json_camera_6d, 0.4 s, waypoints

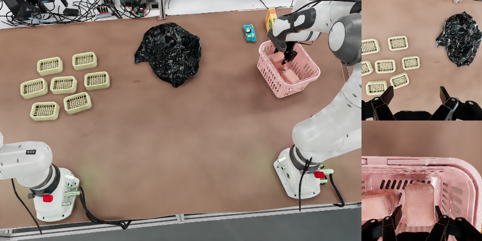R 500 -317 1270, 2 45 89, -39 -82 42, 69. L -482 -433 978, 24 44 86, 97 -14 -20, 91. Camera 1116, -2 -45 -90
{"right": {"position": [0.500, -0.317, 1.270], "rotation": [-0.919, 0.361, -0.159, -0.394, -0.818, 0.420], "gripper": 0.069}, "left": {"position": [-0.482, -0.433, 0.978], "rotation": [-0.036, -0.885, 0.464, 0.970, -0.143, -0.197], "gripper": 0.091}}

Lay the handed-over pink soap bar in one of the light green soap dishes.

{"right": {"position": [0.500, -0.316, 1.272], "rotation": [-0.917, 0.366, -0.159, -0.398, -0.816, 0.419], "gripper": 0.068}, "left": {"position": [-0.482, -0.433, 0.978], "rotation": [-0.036, -0.886, 0.463, 0.970, -0.142, -0.196], "gripper": 0.091}}
